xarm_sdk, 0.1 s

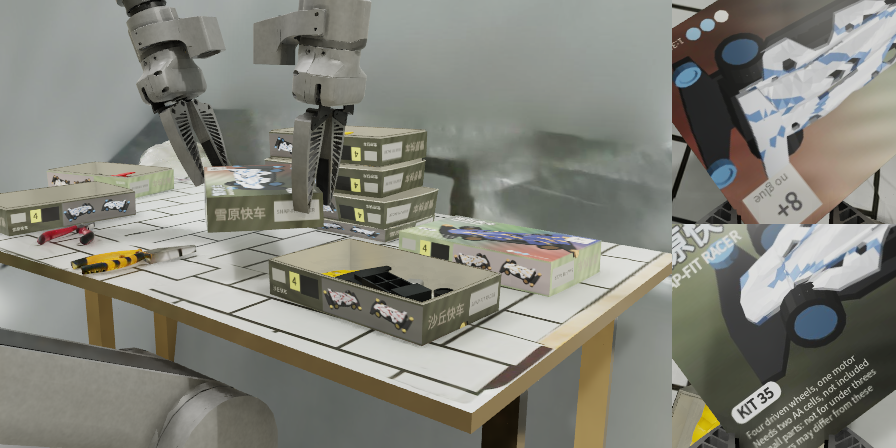R 405 -87 107, -4 11 -99, 97 25 -1, 46. L 430 138 112, 9 -38 -92, -97 -23 -1, 46. Camera -221 -655 267, 74 63 -22, 65 -76 0
right.set_servo_cartesian([405.2, -87.5, 106.9, -179.2, -6.5, 104.1])
right.set_gripper_position(322)
left.set_servo_cartesian([430.4, 137.6, 111.7, -179.6, -22.9, -77.0])
left.set_gripper_position(323)

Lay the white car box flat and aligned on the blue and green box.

right.set_servo_cartesian([424.6, -129.7, 113.2, -180.1, -3.6, 109.2])
right.set_gripper_position(316)
left.set_servo_cartesian([422.3, 84.9, 111.8, -180.0, -23.1, -73.3])
left.set_gripper_position(318)
